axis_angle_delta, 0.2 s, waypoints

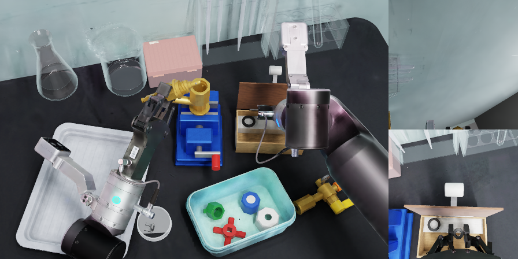R 591 -175 81, 59 -10 -80, -17 -99 0, 16. L 539 34 247, 69 -53 49, -36 34 87, 24. Camera 98 59 852, 52 -8 -85, -15 -99 0

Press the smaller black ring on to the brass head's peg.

right rotation: -0.49 0.56 0.67 0.1; gripper: 0.3
left position: 0.0 0.0 0.0; rotation: 0.05 0.71 0.70 0.1; gripper: 1.0
